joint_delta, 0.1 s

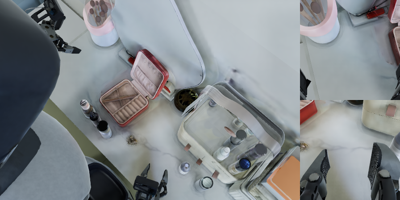R joints -132 -67 81 -110 -86 -4 -23, 252 -157 80, 89 42 -19, 43 -90 0, 53. L joints 109 -80 -123 -134 50 -30 -61, 353 341 225, 78 -23 -58, -27 -96 1, 121. Camera 149 -224 1021, 26 25 -93, 70 -71 0

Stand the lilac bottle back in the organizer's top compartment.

R479449516481514560529501
